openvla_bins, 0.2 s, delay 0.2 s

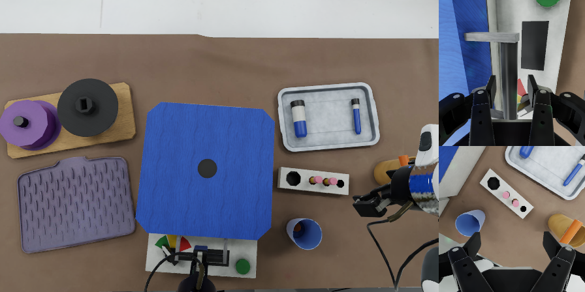R 316 87 579, -2 16 99, 83 -55 11, 87. L -43 258 640, 0 -15 99, -8 99 15, 42. Camera 851, 2 -16 -99

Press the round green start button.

128 128 128 128 128 128 254 142 133 118 119 125 152 121
